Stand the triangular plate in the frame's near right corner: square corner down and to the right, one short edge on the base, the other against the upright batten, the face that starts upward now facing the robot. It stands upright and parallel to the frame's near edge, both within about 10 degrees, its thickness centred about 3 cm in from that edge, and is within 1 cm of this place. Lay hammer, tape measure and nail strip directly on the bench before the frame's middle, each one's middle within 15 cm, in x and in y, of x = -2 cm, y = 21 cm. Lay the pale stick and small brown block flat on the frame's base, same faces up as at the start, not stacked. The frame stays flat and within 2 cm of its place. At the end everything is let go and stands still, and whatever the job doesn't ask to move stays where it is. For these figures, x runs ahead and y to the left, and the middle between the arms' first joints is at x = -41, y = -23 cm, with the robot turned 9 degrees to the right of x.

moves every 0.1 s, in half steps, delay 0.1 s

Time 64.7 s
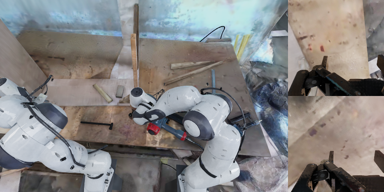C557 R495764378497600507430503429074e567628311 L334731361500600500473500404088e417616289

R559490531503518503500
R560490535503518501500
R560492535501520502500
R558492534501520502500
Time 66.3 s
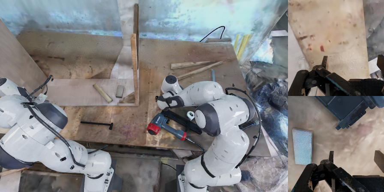C557 R548762406498599515402501479074e581626311 L334731361500600500473500404088e417616289

R564498523503518501500
R562498522503514501500
R556498517501510502500
R539498513501506502500
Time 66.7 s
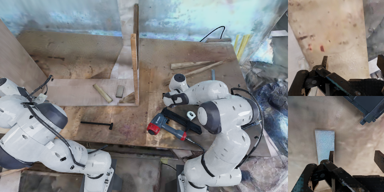C557 R561762411499599517400500491074e584626312 L334731361500600500473500404088e417616289

R528498511
R524498508500502500500
R529496508
R526496505
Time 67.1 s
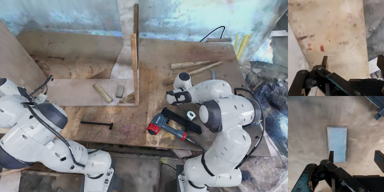C557 R568762413499598517400500493074e586626313 L334731361500600500473500404088e417616289

R515496505
R511496502
R511498502
R511498502
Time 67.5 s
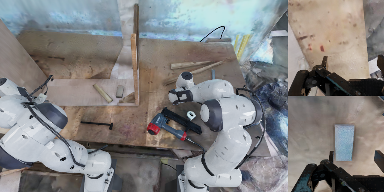C557 R572761415499599517400500493074e587627313 L334731361500600500473500404088e417616289

R514496503
R514496503
R506496500
hold
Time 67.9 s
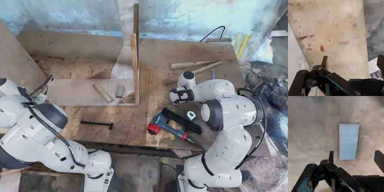C557 R574761416499598517400500494074e588627313 L334731361500600500473500404088e417616289

hold
hold
hold
R500508500
R500516500
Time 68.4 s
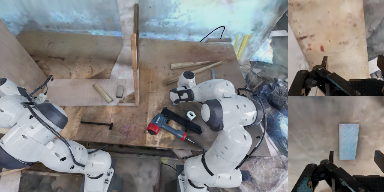C557 R574761415499599517400500494074e588627314 L334731361500600500473500404088e417616289

R500544504
R502558510
R502548510
R501532508
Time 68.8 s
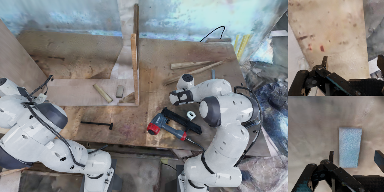C557 R574770416498599516400500493074e588630319 L334731361500600500473500404088e417616289

R501524504
R499532503
R500530506
R502518506
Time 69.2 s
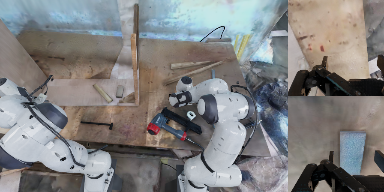C557 R574776416499599517400500494074e588634323 L334731361500600500473500404088e417616289

R500508504
R501510502
R501514504
R501518504
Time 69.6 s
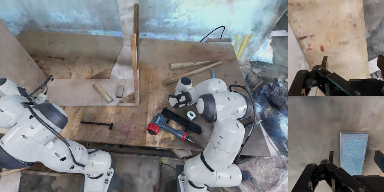C557 R574779417499599517400500494074e588635325 L334731361500600500473500404088e417616289

R500516504
R499508503
R501502502500500500460
R501500502500500500460
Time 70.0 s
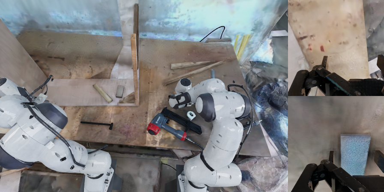C557 R574781417499599517400500494072e588637326 L334731361500600500473500404088e417616289

R501500502500500500460
R500500500500500500460
R500500500500500500460
R500502500500500500460
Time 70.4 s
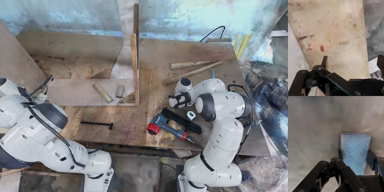C557 R574781417499599517400500494047e588637326 L334731361500600500473500404088e417616289

R500502500500500500460
R500502500500500500460
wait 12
R500498500
R500496500
R481456488
R464418479500498500490
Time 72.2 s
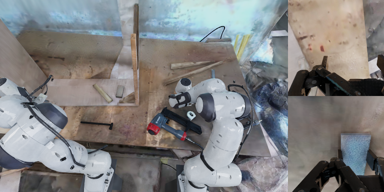C557 R574780417498599517400500493046e588636325 L334731361500600500473500404088e417616289

R441402462500492500490
R434422456500488500490
R427446455500486500490
R425446455500486500490
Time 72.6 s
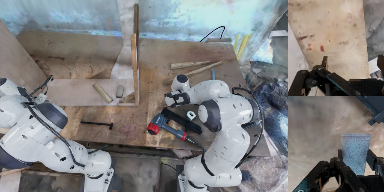C557 R561763410498599517401500486046e585626313 L334731361500600500473500404088e417616289

R431450460500488500490
R442462464500488500490
R450472470498488501490
R446474469498490501490
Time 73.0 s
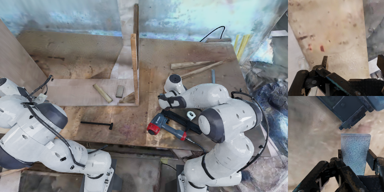C557 R547755403496599517403500477046e581622303 L334731361500600500473500404088e417616289

R442474466500490500490
R442476464502490499490
R442482466500490500490
R441484469500490500490
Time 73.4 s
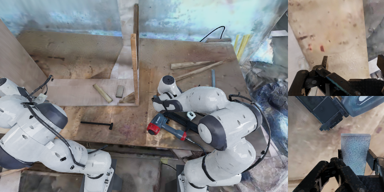C557 R535750396495599516405500468046e578620298 L334731361500600500473500404088e417616289

R439488468500490500490
R440492467500490500490
R440496467500490500490
R440498471500490500490
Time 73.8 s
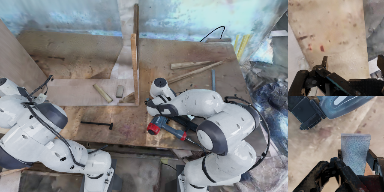C557 R522748389493599515408500461046e576619296 L334731361500600500473500404088e417616289

R439504474500490500490
R436510477500490500490
R436512477500490500490
R435512482503490501490
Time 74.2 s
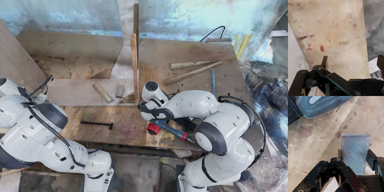C557 R508750383492599514412500453046e573620297 L334731361500600500473500404088e417616289

R436514484503490501490
R435516486500490500490
R434518489500490500490
R433516491500490500490
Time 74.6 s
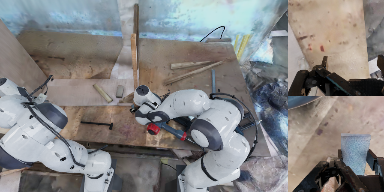C557 R495753378490599514416499446046e569623302 L334731361500600500473500404088e417616289

R434518491500490500490
R433518498500490500490
R432516502502490499490
R432518502502490499490
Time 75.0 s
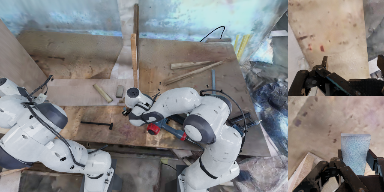C557 R480757376489599513421499439046e564627309 L334731361500600500473500404088e417616289

R432516502501490497490
R432514506499490498490
R431514509500490500490
R433516508502490499490
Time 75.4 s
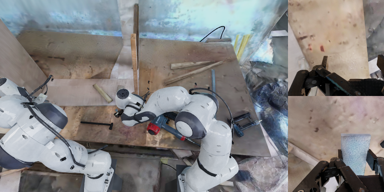C557 R466760376488599512426499433046e557634315 L334731361500600500473500404088e417616289

R433516508502490499490
R431512509500490500490
R432514513500490500490
R433516515502488499490
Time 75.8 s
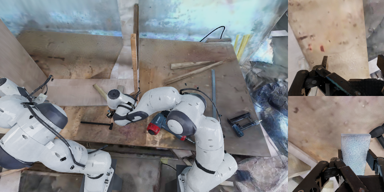C557 R452764377487599511431499427046e550643320 L334731361500600500473500404088e417616289

R430518512502488499490
R430518513499490498490
R434520517499490498490
R432522517502490499490e450560504
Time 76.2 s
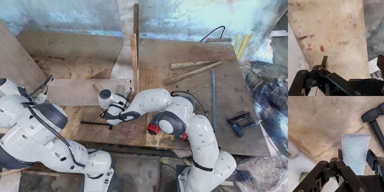C557 R438768379486599510438499422046e542653324 L334731361500600500473500404088e417616289

R438528513502494499490e452558499
R450528510
R462524512
R471518513500498500490
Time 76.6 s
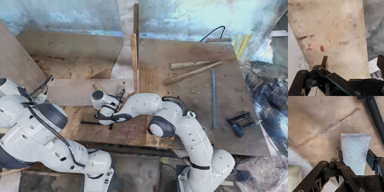C557 R426774381486599510441500420046e534665325 L334731361500600500473500404088e417616289

R474514505
R482506503
R491508504
R494510502
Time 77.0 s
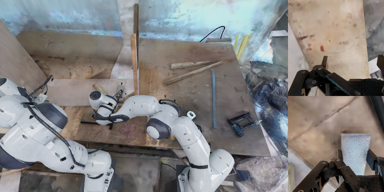C557 R422777383486599509441500419046e530672325 L334731361500600500473500404088e417616289

R494514502
R492512501
R493510503
R493512503
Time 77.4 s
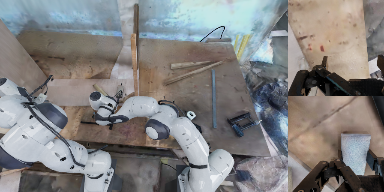C557 R421780383487599509441499419046e529674325 L334731361500600500473500404088e417616289

R493506503
R496504501
hold
R498502501500498500518
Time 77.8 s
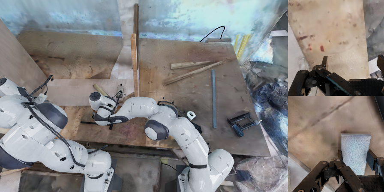C557 R421781383486599509441500419046e529675325 L334731361500600500473500404088e417616289

R498502501500498500518
R498502501500500500518
R499500498500500500511
hold
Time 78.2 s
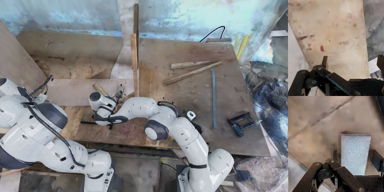C557 R420781383486599509442499419063e529676325 L334731361500600500473500404088e417616289

hold
hold
hold
hold
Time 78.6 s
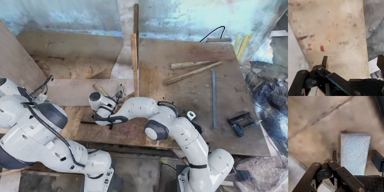C557 R420781383486599509442500419064e529674325 L334731361500600500473500404088e417616289

R519472495
R540444491500502500500
R560440490498508501524
R565458486496512501524
R563478485496512501521
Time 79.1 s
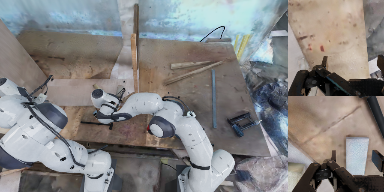C557 R429771382487599509438499421071e535662324 L334731361500600500473500404088e417616289

R563478485496516501512
R565474486494520500500
R565478486494520500500
R567482490494520500500
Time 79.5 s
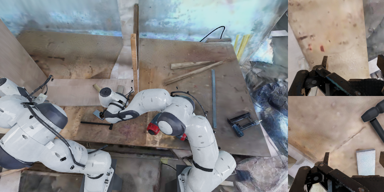C557 R443766380488599508428497430088e544650323 L334731361500600500473500404088e417616289

R566482488494520500500
R568482487494520500500
R567482490494520502500
R567484490494520502500
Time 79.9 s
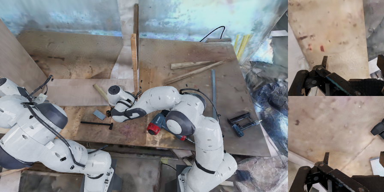C557 R457763378490599505418494443088e551641320 L334731361500600500473500404088e417616289

R567486490494522500500
R567486490494522500500
R566484492494520500500
R566486494494520502500
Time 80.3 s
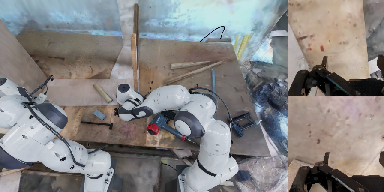C557 R472760377490599502410492458088e559633315 L334731361500600500473500404088e417616289

R567486496494520502500
R567486496494520500500
R567486496494520500500
R564486499494520500500
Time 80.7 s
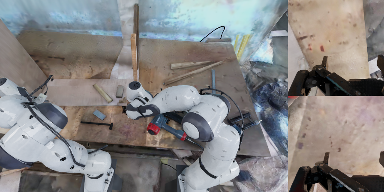C557 R487757377490599499404490473088e565628310 L334731361500600500473500404088e417616289

R566488499494520500500
R566488501494520500500
R567488502494520500500
R568488504494520500500
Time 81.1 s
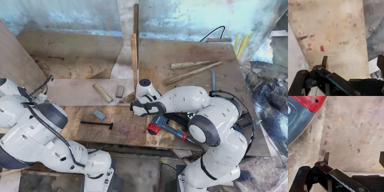C557 R501754378489599497401489490088e570623304 L334731361500600500473500404088e417616289

R566490505494518500500
R566492505494518500500
R566494505494520500500
R567494507494520500500
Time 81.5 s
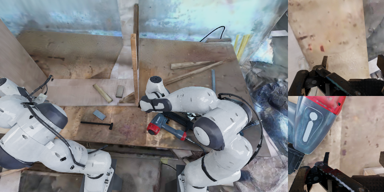C557 R516752379489599494401489506088e574621300 L334731361500600500473500404088e417616289

R567496507494520500500
R566498505493520498500
R568500504493520498500
R566502505496520500500
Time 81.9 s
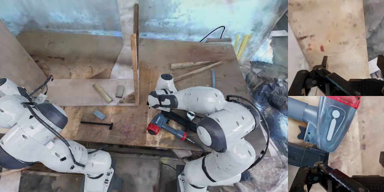C557 R530752381488599491403490523088e577619297 L334731361500600500473500404088e417616289

R567504507496520500500
R568506504494520500500
R566506505494520500500
R566508505494520500500
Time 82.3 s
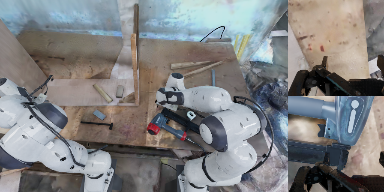C557 R545753383486598489408491539088e580619297 L334731361500600500473500404088e417616289

R565510503494520500500
R565510501494520500500
R567512502494520500500
R565512503493520498500
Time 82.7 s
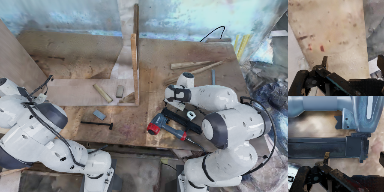C557 R560755383484598487416493553088e583619297 L334731361500600500473500404088e417616289

R565514503493520498500
R565514503494520500500
R567514502494520500500
R565512503494518500500
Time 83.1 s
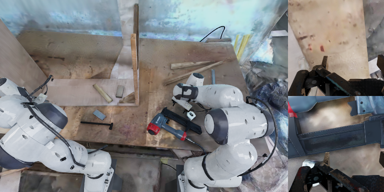C557 R574757384482597486426496567088e586620299 L334731361500600500473500404088e417616289

R563512504494516500500
R565512503494516500500
R565510501496512500500
R555506503497506499500
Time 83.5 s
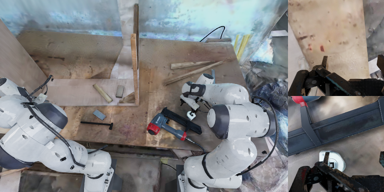C557 R589760384480597484435499576088e590621302 L334731361500600500473500404088e417616289

R543504501
R534506500497502499500
R528506500
R516502503
